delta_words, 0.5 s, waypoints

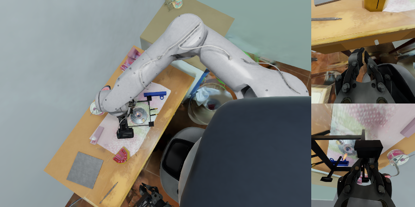R -148 788 137, 0 100 -3, -100 0 -9, 4. L -64 905 -205, -66 47 58, 66 0 75, 0. Camera 972, 0 97 24, 100 0 0

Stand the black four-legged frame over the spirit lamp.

R left 1 down 7 away 2 cw 1 close 4 L right 0 tipaway 0
